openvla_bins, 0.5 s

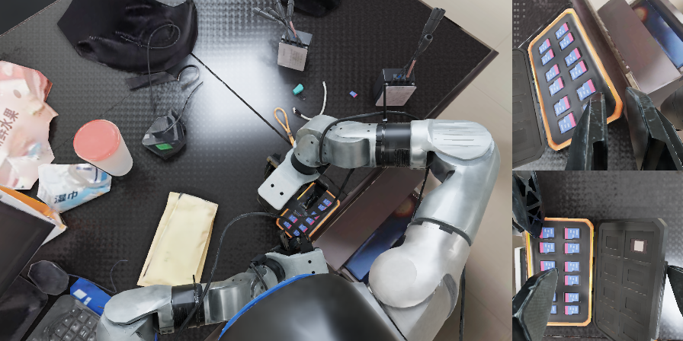R 55 44 681, -23 55 80, -74 -64 22, 78. L 91 141 705, 58 -29 76, 31 94 13, 12. Camera 722, 0 -36 -93

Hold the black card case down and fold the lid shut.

137 133 121 151 87 142 176 130 129 128 128 129 128 37
